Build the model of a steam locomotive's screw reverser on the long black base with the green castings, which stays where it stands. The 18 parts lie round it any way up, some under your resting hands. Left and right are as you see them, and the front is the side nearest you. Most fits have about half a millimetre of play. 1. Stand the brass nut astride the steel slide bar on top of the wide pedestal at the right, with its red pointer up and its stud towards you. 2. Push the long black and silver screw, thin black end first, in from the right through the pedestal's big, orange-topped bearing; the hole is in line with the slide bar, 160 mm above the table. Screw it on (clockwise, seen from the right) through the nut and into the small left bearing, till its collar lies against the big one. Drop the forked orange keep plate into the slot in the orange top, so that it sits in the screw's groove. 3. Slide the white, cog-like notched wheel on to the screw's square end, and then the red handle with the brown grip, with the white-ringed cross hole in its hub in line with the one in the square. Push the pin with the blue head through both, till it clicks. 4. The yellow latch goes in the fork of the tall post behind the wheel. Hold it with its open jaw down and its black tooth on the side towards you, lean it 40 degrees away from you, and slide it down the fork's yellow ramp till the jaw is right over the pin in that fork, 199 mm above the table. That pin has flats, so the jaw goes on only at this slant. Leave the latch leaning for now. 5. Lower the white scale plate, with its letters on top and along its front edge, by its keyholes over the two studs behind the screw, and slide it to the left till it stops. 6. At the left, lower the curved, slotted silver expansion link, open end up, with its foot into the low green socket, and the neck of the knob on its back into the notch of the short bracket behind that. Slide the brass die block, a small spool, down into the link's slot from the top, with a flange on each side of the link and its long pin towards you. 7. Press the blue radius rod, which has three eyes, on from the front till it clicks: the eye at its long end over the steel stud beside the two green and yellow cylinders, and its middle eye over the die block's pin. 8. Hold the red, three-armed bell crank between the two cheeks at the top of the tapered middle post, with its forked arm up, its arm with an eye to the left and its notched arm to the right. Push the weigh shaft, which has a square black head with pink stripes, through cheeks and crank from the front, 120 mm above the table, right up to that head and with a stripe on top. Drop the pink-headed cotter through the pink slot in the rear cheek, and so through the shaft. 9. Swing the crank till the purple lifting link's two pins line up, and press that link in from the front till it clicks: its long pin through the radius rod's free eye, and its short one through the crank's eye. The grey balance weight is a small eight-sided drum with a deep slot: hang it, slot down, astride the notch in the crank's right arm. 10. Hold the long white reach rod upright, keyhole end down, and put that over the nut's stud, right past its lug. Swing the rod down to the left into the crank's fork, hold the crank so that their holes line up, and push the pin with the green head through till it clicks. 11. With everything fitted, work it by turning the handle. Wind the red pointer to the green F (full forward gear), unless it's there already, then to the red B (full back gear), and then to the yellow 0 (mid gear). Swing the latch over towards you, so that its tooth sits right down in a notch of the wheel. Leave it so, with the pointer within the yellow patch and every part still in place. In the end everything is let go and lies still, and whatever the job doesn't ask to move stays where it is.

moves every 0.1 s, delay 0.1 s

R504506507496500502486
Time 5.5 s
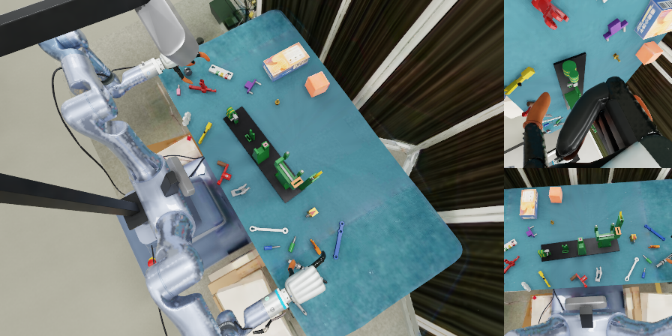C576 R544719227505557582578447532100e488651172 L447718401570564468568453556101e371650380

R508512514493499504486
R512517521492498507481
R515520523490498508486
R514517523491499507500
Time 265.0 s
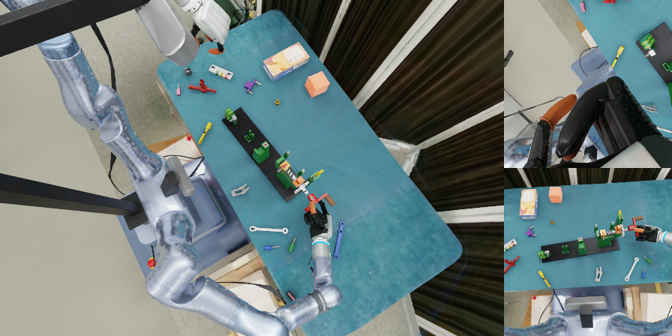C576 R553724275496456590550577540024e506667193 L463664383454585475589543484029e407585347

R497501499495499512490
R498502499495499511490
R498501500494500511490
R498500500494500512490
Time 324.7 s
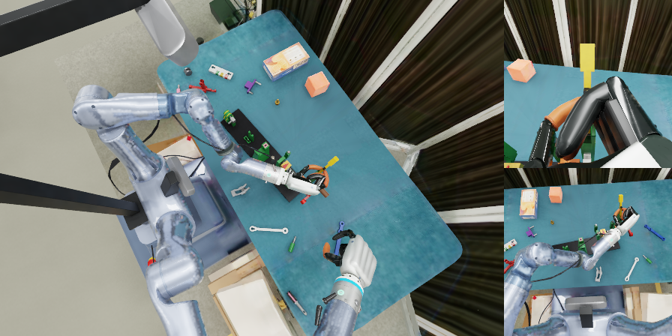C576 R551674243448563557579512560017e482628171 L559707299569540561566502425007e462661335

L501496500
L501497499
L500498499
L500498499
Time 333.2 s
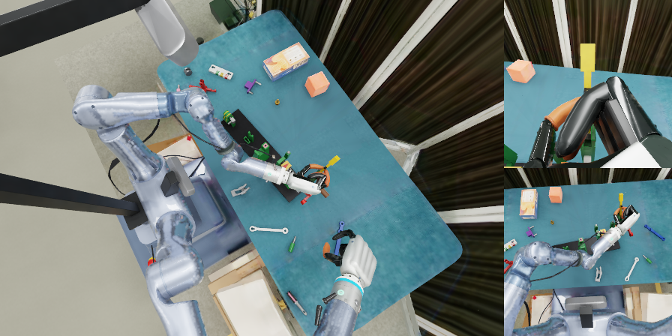C576 R551674243448563557579512560017e482628171 L560706300569540560566502425007e462660335

L500498498
hold
hold
hold
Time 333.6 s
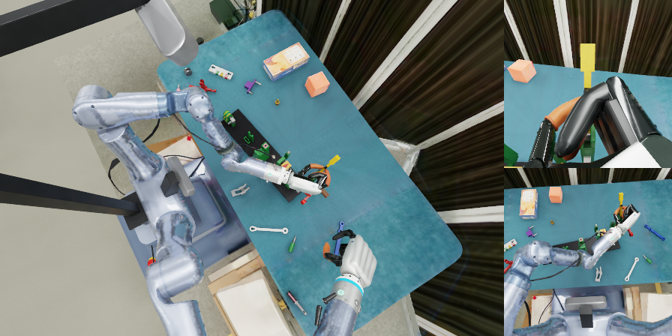C576 R551674243448563557579512560017e482628171 L560705300568541561566501425007e462660335

L499502499501500500498
L498503498
L497504498
L498504498
L498504498
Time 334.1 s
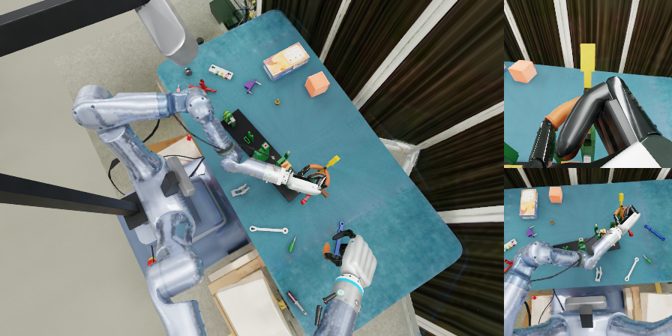C576 R551674243448563557579512560017e482628171 L559705299568540561566502425007e462660335

L498504498
L497505498
L497506497
L496508496
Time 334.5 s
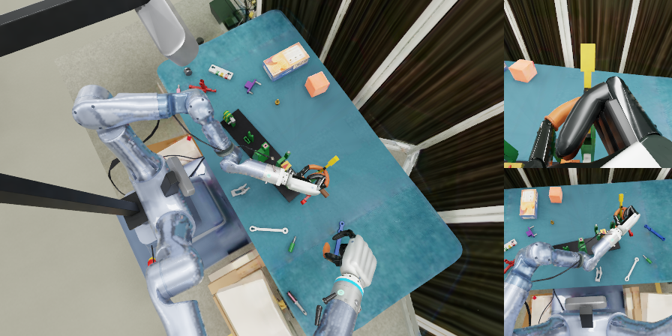C576 R551674243448563557579512560018e482628171 L559706299568539562567501425007e462661334

L495510495
L500500500500500500498
hold
hold
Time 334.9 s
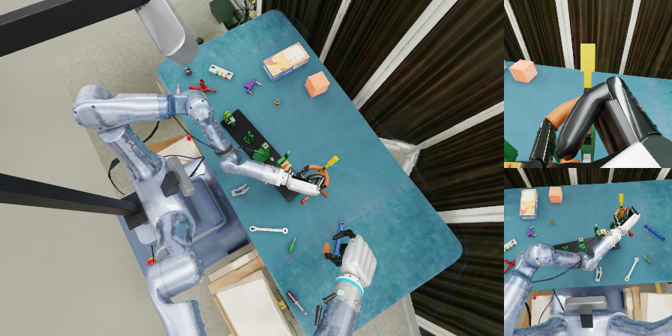C576 R551674243448563557579512560018e482628171 L559706299568539562567501426007e462662334

hold
hold
L501500500
L502499501500501501498
L503500502
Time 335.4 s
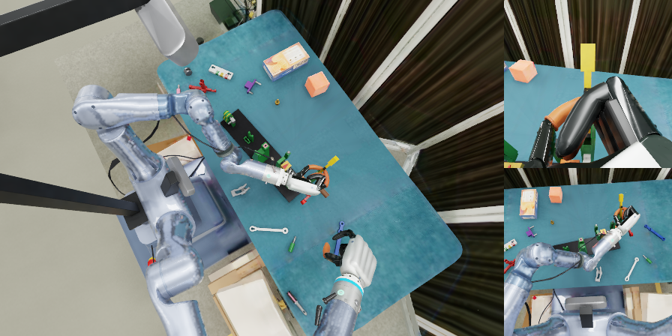C576 R551674243448563557579512560018e482628171 L559706299568539562567501426007e462661334

L504501502
L504502502
L502504501
L501503500
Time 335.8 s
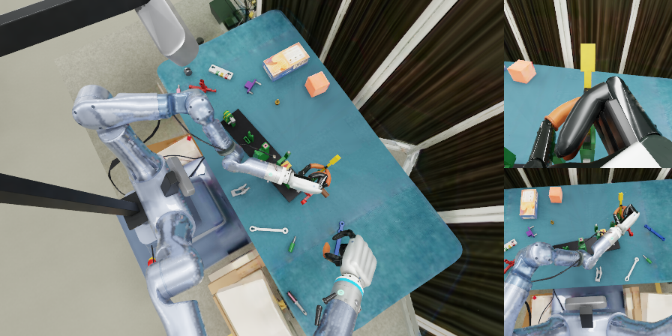C576 R551674243448563557579512560018e482628171 L561706300568539561566501425007e462661334

L500502500
L500503500
L500503500
L499502499
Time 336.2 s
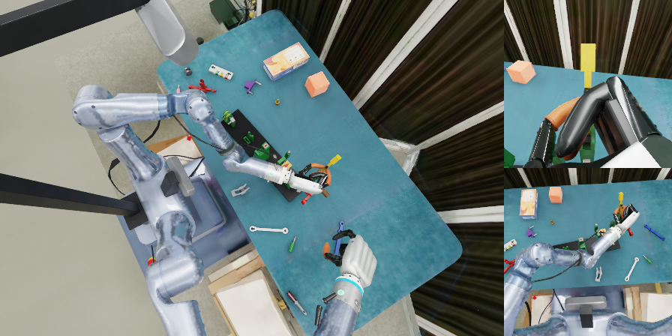C576 R551674243448563557579512560018e482628171 L561706300569539561566501425007e462661334

L499503499
L499503499
L500503499
L499503499
L498504498
L498505498
L498506498
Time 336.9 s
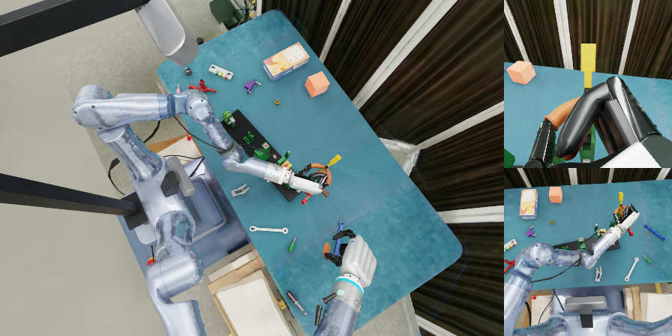C576 R551674243448563557579512560018e482628171 L561706300569539562567501425007e462662334

L497507497
L497507497
L497507497
L496508497
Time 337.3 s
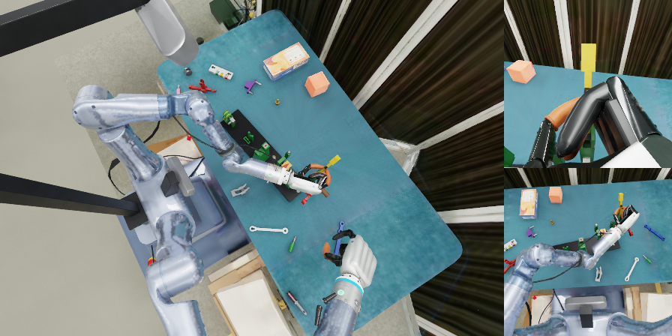C576 R551674243448563557579512560018e482628171 L560706300569539562567501425007e462662334

L495509496
L495512495
L500500500500500500498
L500500500
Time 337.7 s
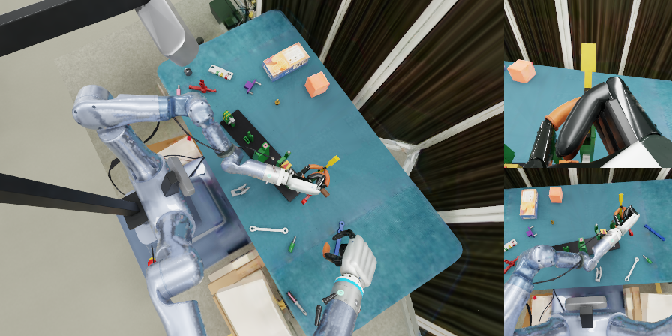C576 R551674243448563557579512560018e482628171 L560707299569538562567500426007e461663333

L499500500
L498500500
hold
hold
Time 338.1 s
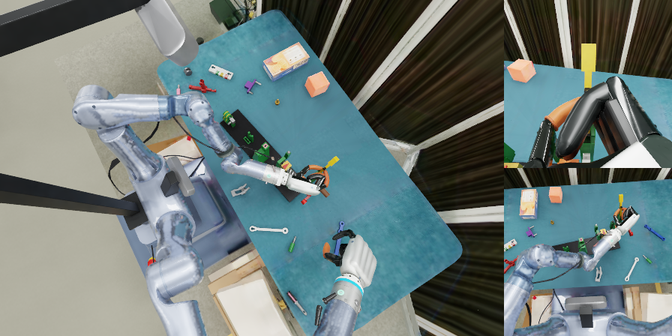C576 R551674243448563557579512560018e482628171 L559707299569538562567500425007e462663334

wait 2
L500499501
L501497502
L502496502
L503495502
L503495502498499501498
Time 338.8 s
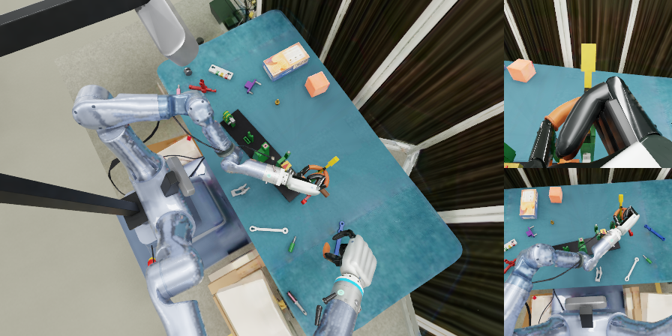C576 R551674243448563557579512560018e482628171 L559707299569539561566501425007e462662334

L503495503496498503498
L503495503495498504498
L502498502495499505498
L501499501495499505498
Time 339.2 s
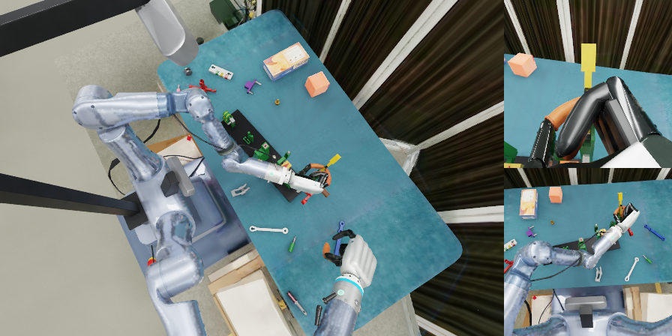C576 R551674243448563557579512560018e482628171 L560706300565546560568500427007e462659335

L502498502495499505498
L501498501497500503498
L501498501
hold
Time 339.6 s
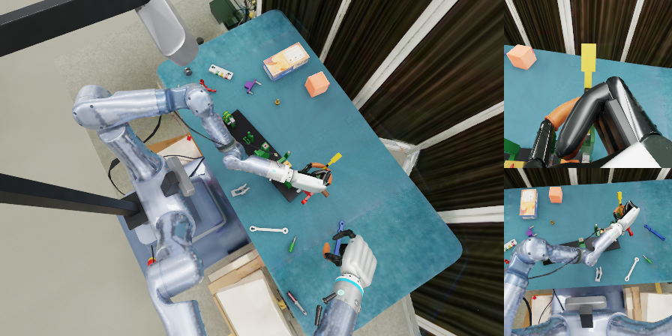C576 R551674243448563557579512560018e482628171 L561706301562553558569500427007e463656337

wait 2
L500501500
L500502499
L499503499
L499504498
L498504498
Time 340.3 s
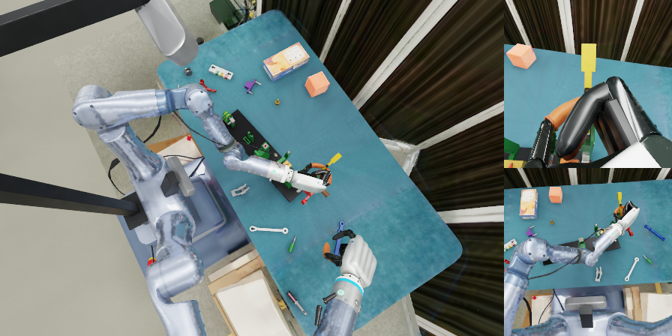C576 R551674243448563557579512560018e482628171 L561706301562553558569500427007e462657337

L498503498
L498503498
L497503497
L497504497
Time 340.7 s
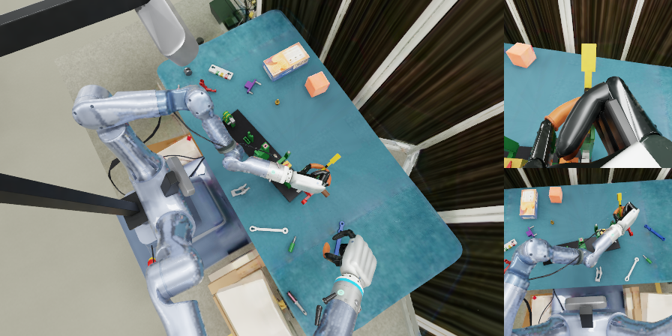C576 R551674243448563557579512560018e482628171 L560707300562553558569500427007e462658337

L500500500
L500500500500500500498
hold
hold
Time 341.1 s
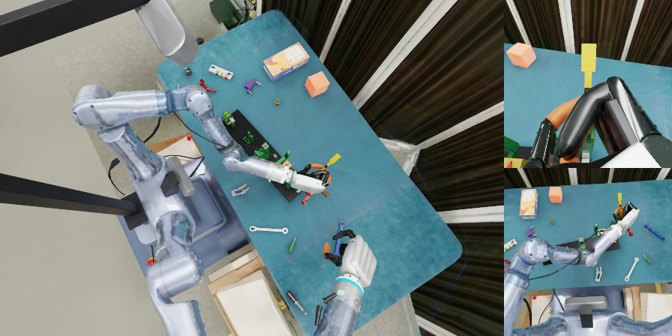C576 R551674243448563557579512560018e482628171 L560707300562553558569499427007e462658336

hold
hold
L500501499
L500501498
L501501498500500501498
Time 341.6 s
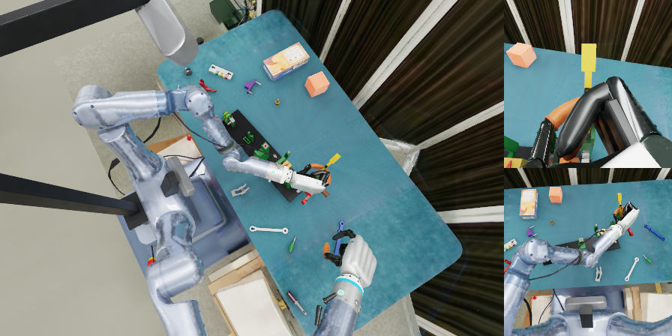C576 R551674243448563557579512560018e482628171 L560707300562552559569499428007e462658336

L501500497
L500500497
L500500500
hold
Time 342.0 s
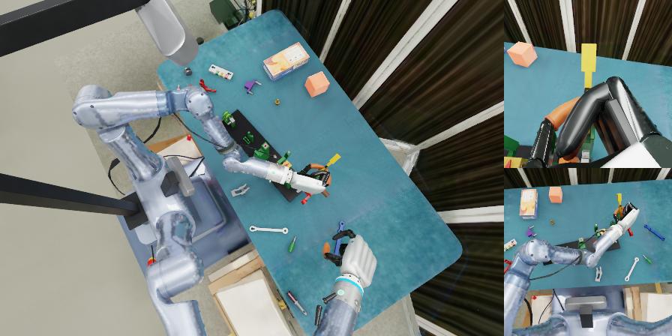C576 R551674243448563557579512560018e482628171 L560708300561553559569500428007e462658336

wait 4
L501499500
L500500500
hold
L499499500
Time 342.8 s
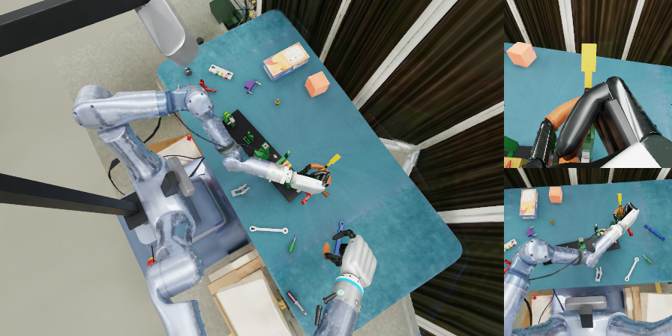C576 R551674243448563557579512560018e482628171 L560708300561553559569500428007e462658336

L498499501
L500500501
L502500501
hold
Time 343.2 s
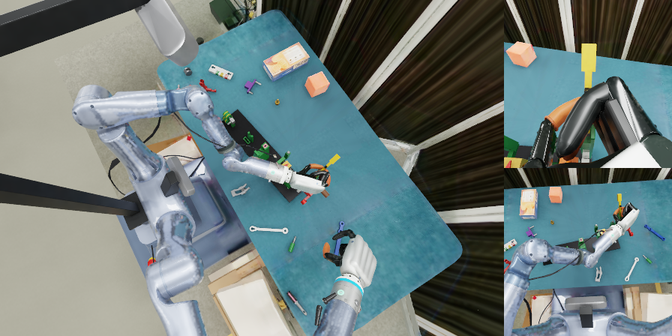C576 R551674243448563557579512560018e482628171 L560708300561553558569500427007e462658336

hold
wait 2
L500500500500500500514
L500500500500500500506
hold
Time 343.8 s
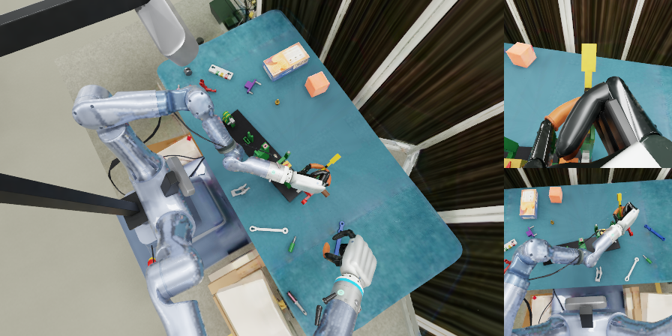C576 R551674243448563557579512560018e482628171 L560707300562553558569500427007e462658336

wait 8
L499501500
L499502500
L499502499
L498503499
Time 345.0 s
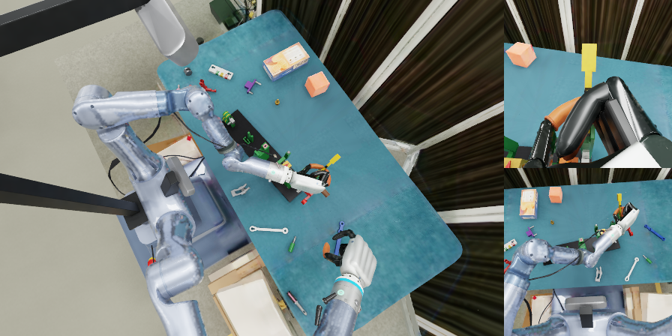C576 R551674243448563557579512560018e482628171 L560708300562553558569500427008e462658336

L498503499
L498504498
L500500500
L500500500
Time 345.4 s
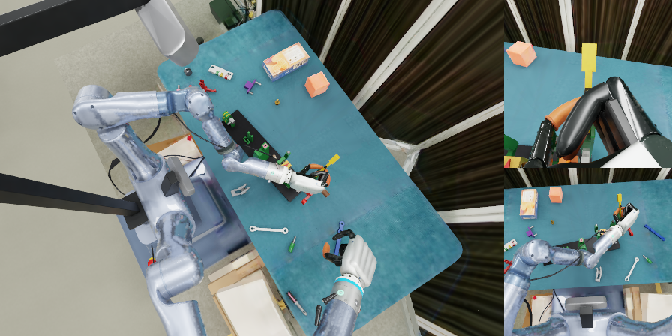C576 R551674243448563557579512560018e482628171 L560708300562553558569500428008e462659336

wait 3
L500500500
L499501500
L499502500
L498502500
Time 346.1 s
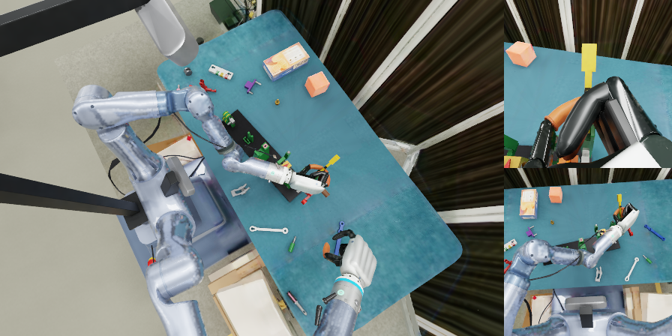C576 R551674243448563557579512560018e482628171 L560708300562553558569500427008e462658336

L498502499
L498503499
L500500500
hold
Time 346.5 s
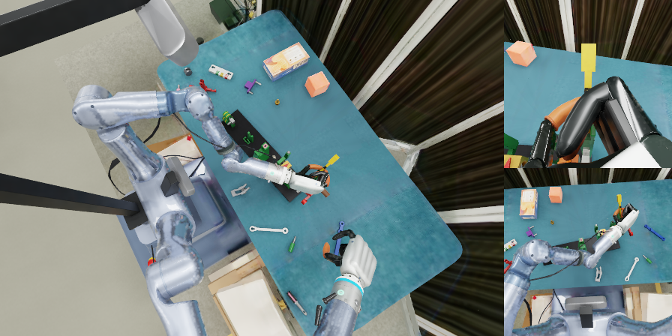C576 R551674243448563557579512560018e482628171 L560708300562553558569500428008e462659336

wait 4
L499501499
hold
hold
hold
L496506497
L496507496
L497506497
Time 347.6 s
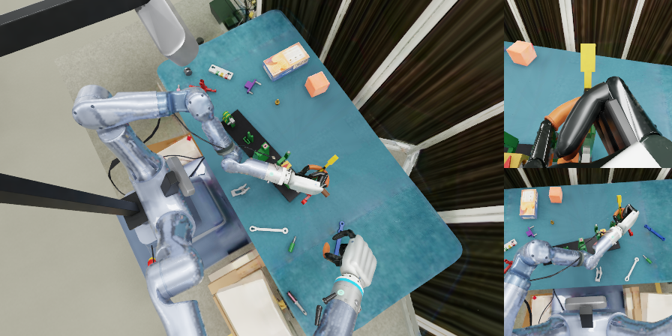C576 R551674243448563557579512560018e482628171 L559709299562553558569500428008e462659336

L499503499
L499503499
L499503499
L499503499
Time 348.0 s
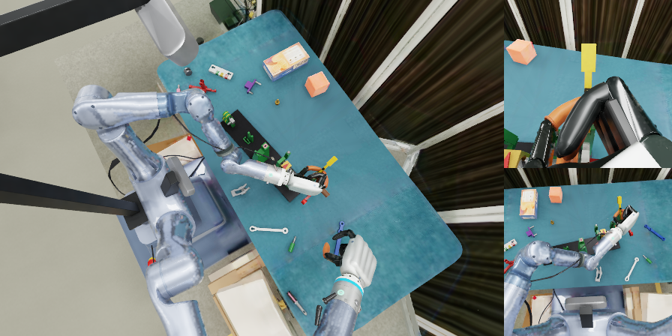C576 R551674243448563557579512560018e482628171 L559710299562553559569499428008e462660335

L499503499
L499503499
L499503499
L500500500
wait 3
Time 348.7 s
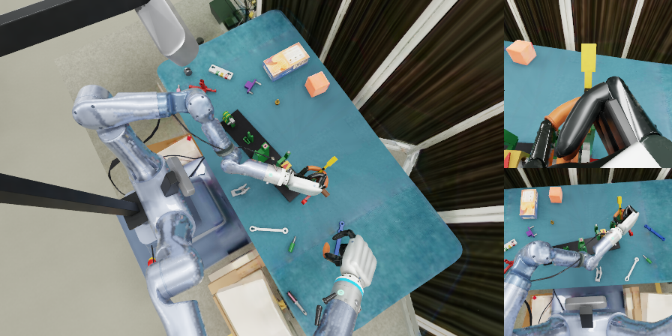C576 R551674243448563557579512560018e482628171 L559710299562553558569500427008e462660335

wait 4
L500500500500500499511
L500500500500500499511
L500500500500500500505
L501497501
L501497501
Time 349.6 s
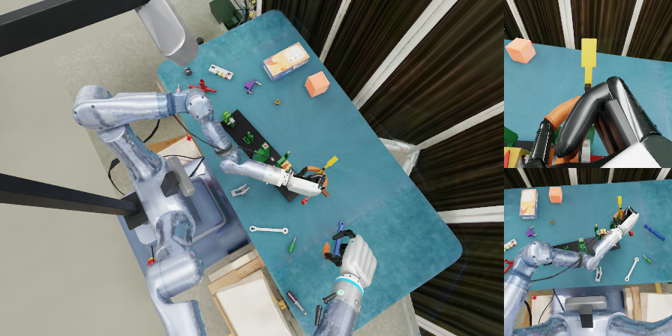C576 R551674243448563557579512560018e482628171 L558711299562553558569500427010e462660335

L502496502
L502496502
L502496502
L502496502
L502496502
L502497502
L501498501
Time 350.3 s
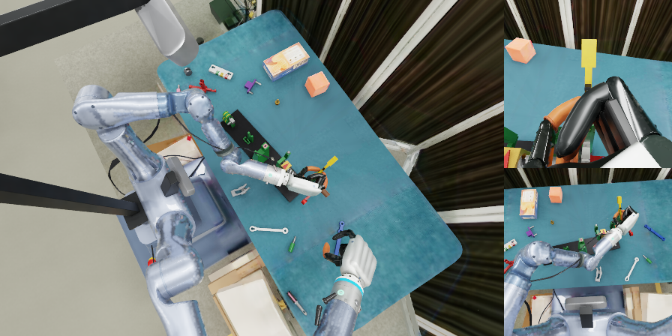C576 R551674243448563557579512560018e482628171 L558711299562553558569500427011e462660335

hold
hold
hold
R508505497502501501500 L492492494
R517510493505502502500 L484485488500499499500
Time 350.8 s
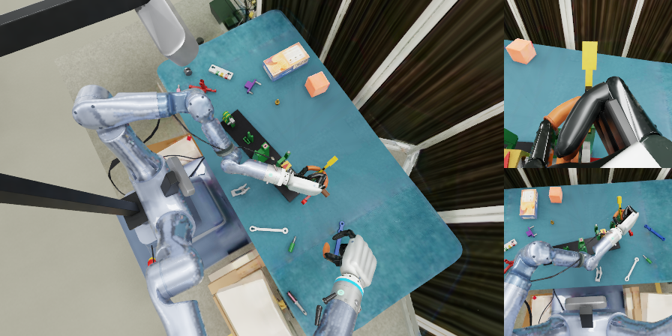C576 R551674243448563557580512559018e482629171 L558710299562553558569500427011e462660336

R518517496508503504507 L478483499497497495500
R515521502510504505507 L476484513495495492500
R513522504510503504505 L476485520496493492500
R512524507510503504506 L477486521496494492500
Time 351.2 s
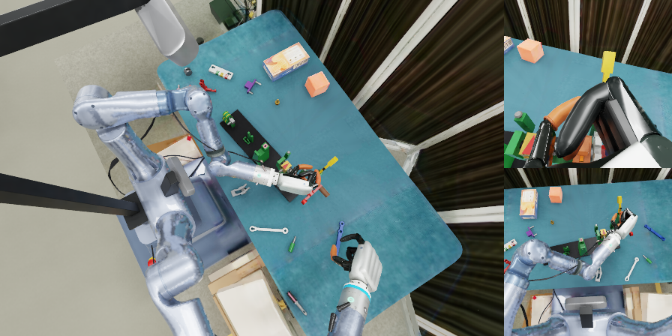C576 R558681241448554566582509557020e486639171 L549703300563550560572491432011e461660338

R510527511511504504506 L476489523496495491500
R509528512510504504505 L476491525496494491500
R506519508506502503500 L484495515497496495500
R504519510506502502506e503527506 L484494515498497495500
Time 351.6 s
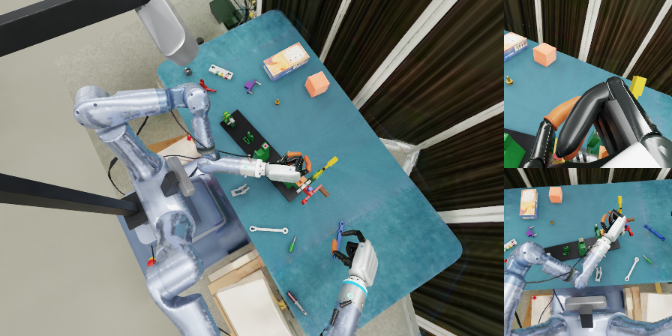C576 R562692245448541575584506554023e488651172 L540698310563546562576479438011e459664342

R505525514508503503506e502534508 L479491521499497492500
R504530516508503504500 L477491525499496492500e495506507
R503519511506502502500 L484495516499497495500e498502503
R501519512505502502506 L484494516500498495500
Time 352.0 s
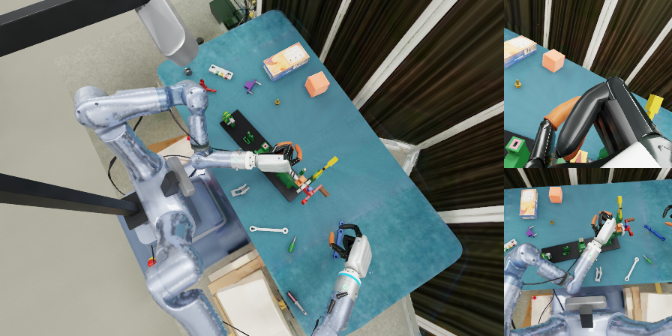C576 R564701250450531581585504552025e489663175 L533694318565541565576470443011e457666346

R502524516506502502506 L479492521500498494500
R500529519507502503500 L477491526500497493500
R500519512505502503500 L485493518500497495500
R499519512504502502500 L485494517501498496500
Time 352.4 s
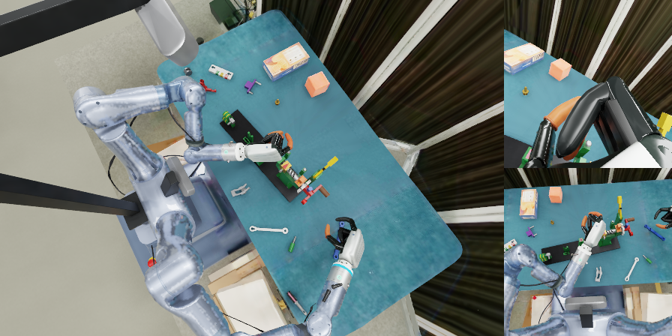C576 R564710256451523584587502550028e488672179 L525691326565535567575463446011e455668349

R500523517505502502500 L480492521502499495500
R498529520506502503500e496531520 L476491527502498495500
R499518513504501502500e497522515 L484494518501499497500e485506520
R498518514504501502500 L485494518502500498500e481505524
